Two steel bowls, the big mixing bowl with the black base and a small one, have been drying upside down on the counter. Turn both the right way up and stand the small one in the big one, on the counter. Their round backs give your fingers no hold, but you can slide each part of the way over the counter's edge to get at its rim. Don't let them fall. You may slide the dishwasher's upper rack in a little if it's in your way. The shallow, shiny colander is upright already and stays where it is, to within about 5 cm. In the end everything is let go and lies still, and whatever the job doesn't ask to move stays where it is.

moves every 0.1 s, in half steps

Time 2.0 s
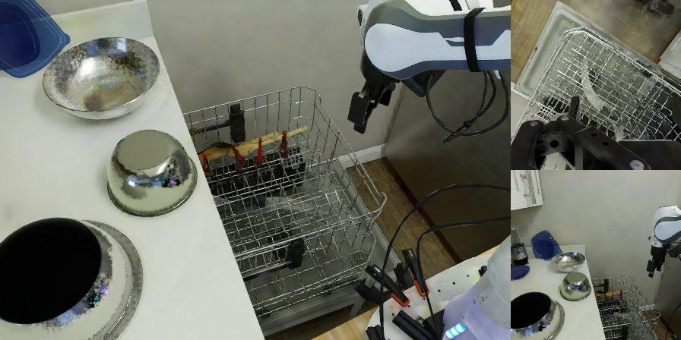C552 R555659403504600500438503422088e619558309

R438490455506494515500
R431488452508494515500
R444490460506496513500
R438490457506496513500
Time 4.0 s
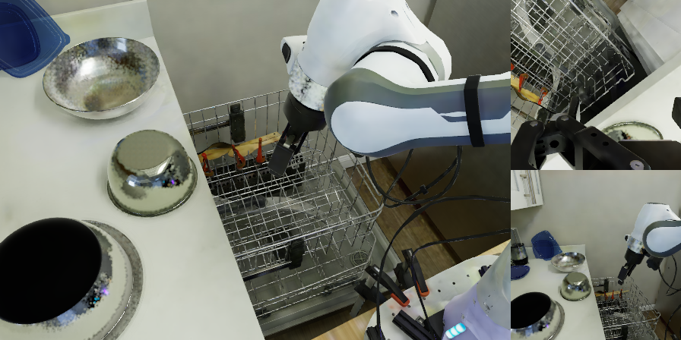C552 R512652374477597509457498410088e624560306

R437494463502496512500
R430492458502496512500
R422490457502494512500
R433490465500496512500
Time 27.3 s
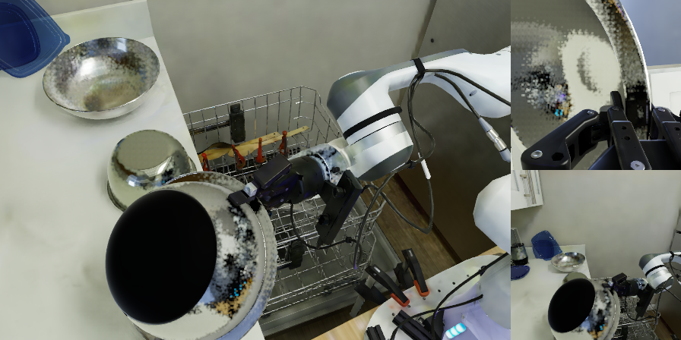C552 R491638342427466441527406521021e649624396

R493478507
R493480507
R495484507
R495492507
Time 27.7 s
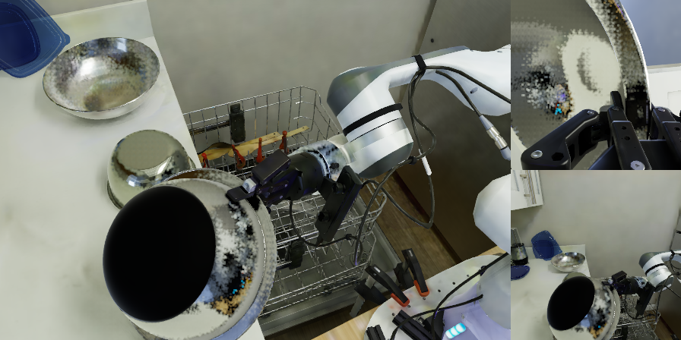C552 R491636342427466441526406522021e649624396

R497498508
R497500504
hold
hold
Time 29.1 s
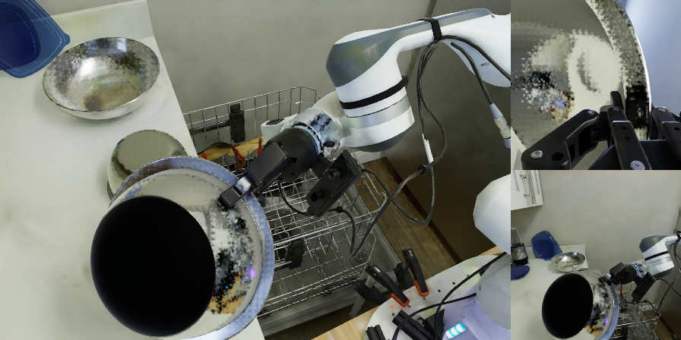C552 R489627333435486425532406490021e644607392

R474502463562488502490
R469504467562488502490
R466506472562488502490
R461506475562490502490
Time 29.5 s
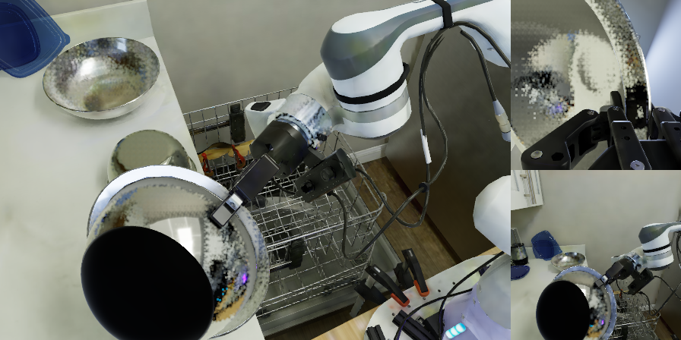C552 R487625325441507419536413467021e638594388

R459506479564490504490
R457508481564492504490
R454510484564492506490
R449512488564492506490
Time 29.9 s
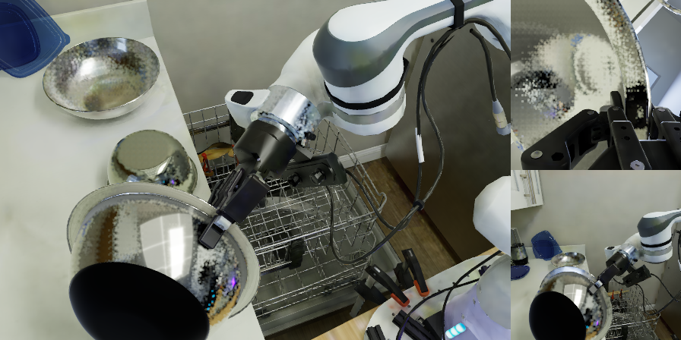C552 R484625318447528420542426447021e632582381

R447516491564492506490
R444518495563494508490
R441522499563494508490
R441526500563494510490
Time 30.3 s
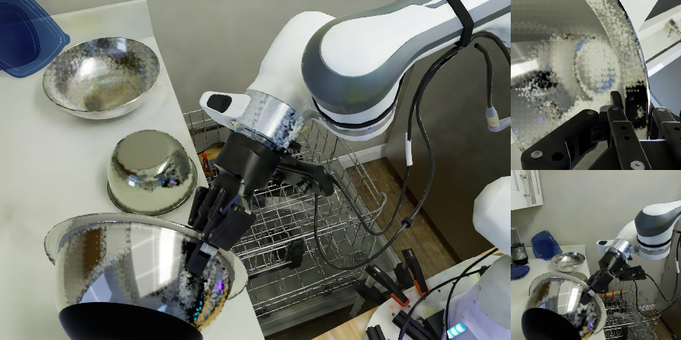C552 R480629311453548427548444432021e625572371

R439528504563494510490
R438528508563494512490
R437526512563496512490
R437526516563496514490
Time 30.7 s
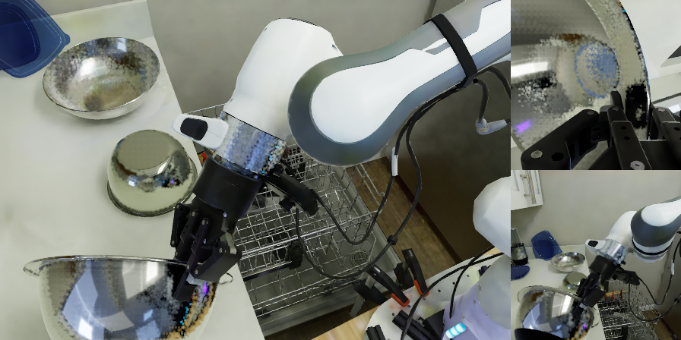C552 R476635306456566439555466424021e617564360

R436524522563496514490
R437524528563494514490
R436524532562494516490
R436522534562494516490
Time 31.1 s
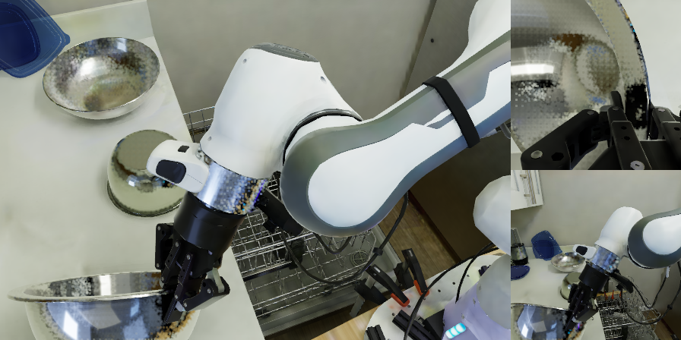C552 R472642302458580456561489422021e611559349

R435520536562494518490
R435516538562492518490
R437514538562492520490
R437512540560492520490e459494451
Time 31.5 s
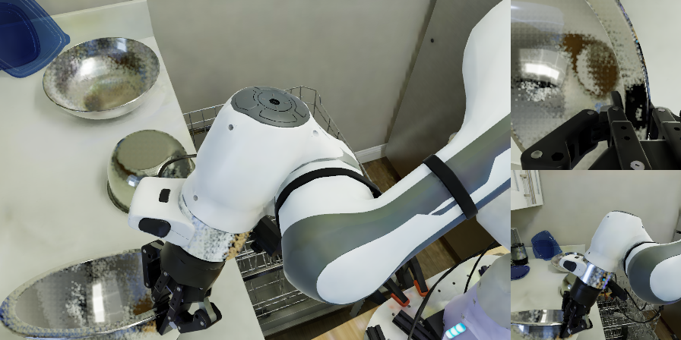C552 R469650302459588479566513426021e605557339

R439512541558490520490e458498461
R441512541555488521490
R443510537555488521490
R446510534555486521490
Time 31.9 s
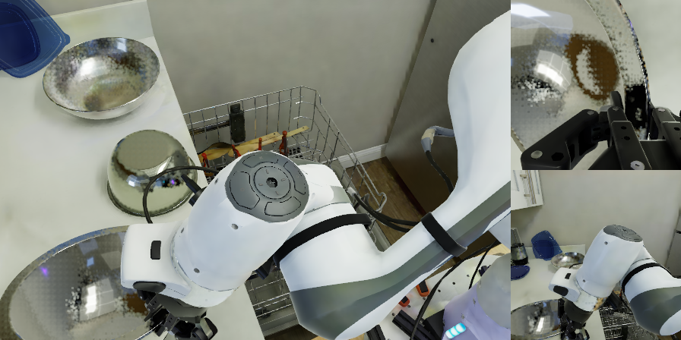C552 R466657305456590502570536438021e599557333

R449514536554486519490
R453516541552486519490
R457504538538490516490
R461502538530492513490
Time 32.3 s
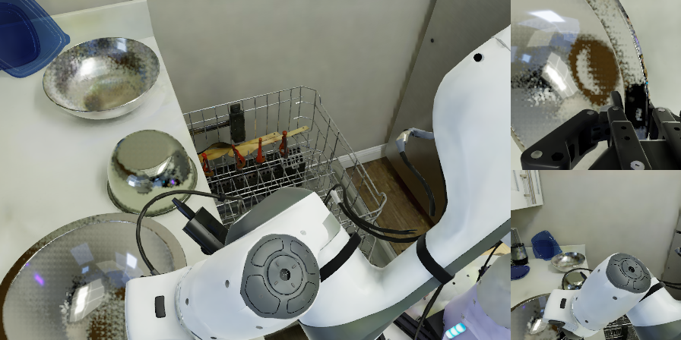C552 R464663306451585519572552454021e595557328

R466502537525494510490e476504496
R470502538523496510490e478504498
R474502536521496509490
R477498531515498507490
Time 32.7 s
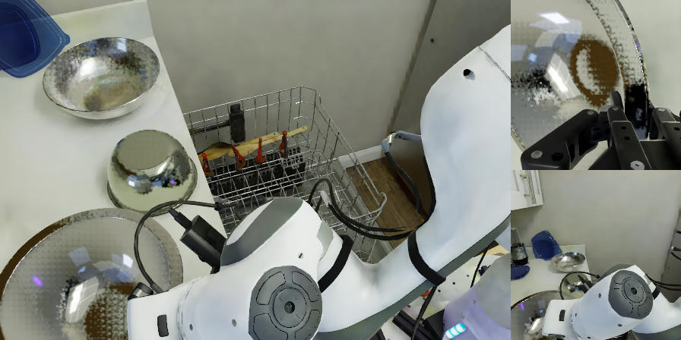C552 R462665308448582525572558461021e592558327

R479498529511500506490
R479502529507500505490
R481506529507500505490
R481512529507500505490
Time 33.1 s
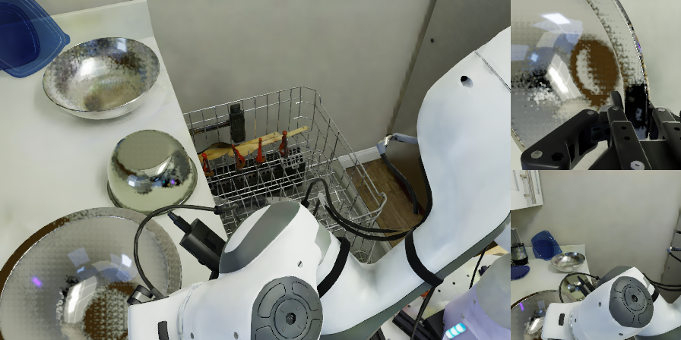C552 R462666308447581527571559463021e591558326

R483510528506500503490
R484508526
R484506526
R486504526
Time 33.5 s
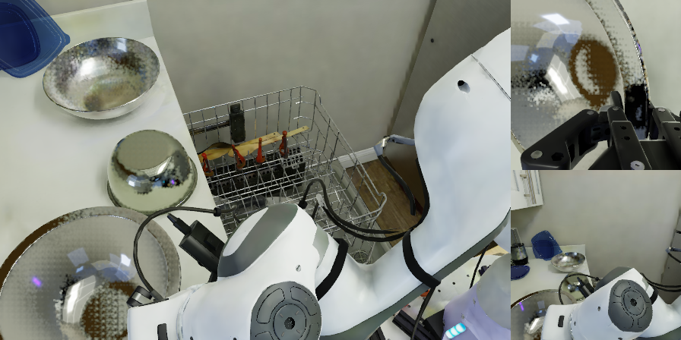C552 R461667308447580528571560463021e591558325

R486504526
R486504526
R486504522
R490502513
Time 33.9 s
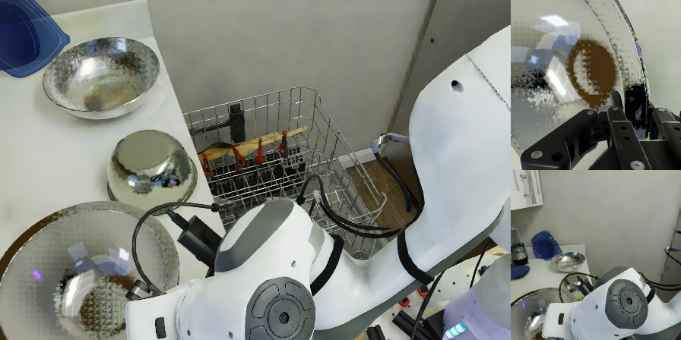C552 R460667312447580529571560463022e590558325

R493498503
R496498497
R499498494
R499498494
R499498494
R499498494
R499498494
R499498496
hold
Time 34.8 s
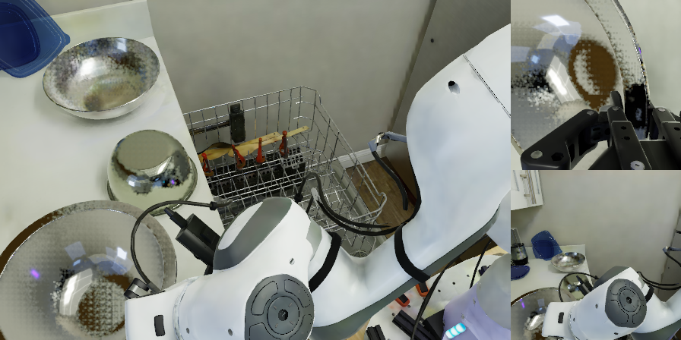C552 R460667312446579529571561464021e589558325

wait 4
R502498498
R502498498500500502520
R502496498500500502520
R509486495500500500535
